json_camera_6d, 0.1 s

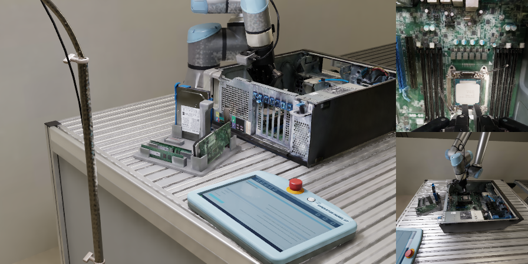R 216 -118 1610, 20 84 51, -64 -28 72, 10. Camera 567, 0 -93 -37
{"arm": {"position": [0.216, -0.118, 1.610], "rotation": [-0.744, 0.468, -0.477, -0.638, -0.282, 0.717], "gripper": 0.010}}

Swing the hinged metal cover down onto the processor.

{"arm": {"position": [0.216, -0.123, 1.607], "rotation": [-0.744, 0.468, -0.478, -0.638, -0.282, 0.717], "gripper": 0.010}}
